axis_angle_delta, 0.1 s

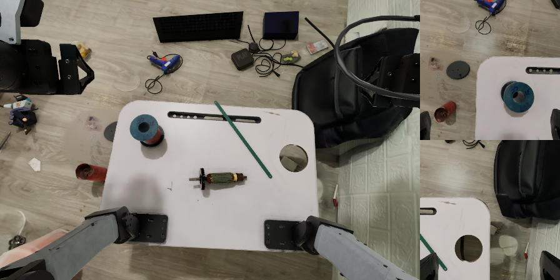R 274 -279 553, 43 -1 -90, -1 -100 1, 80. L 274 275 566, 47 0 -88, 1 -100 0, 98. Camera 84 4 871, 26 3 -96, 5 -100 -2

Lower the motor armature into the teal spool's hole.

right position: -0.9 1.8 -1.3; rotation: -0.31 0.30 0.90 6.4; gripper: 6.5
left position: -0.1 -0.2 -1.1; rotation: -0.53 0.40 0.74 7.7
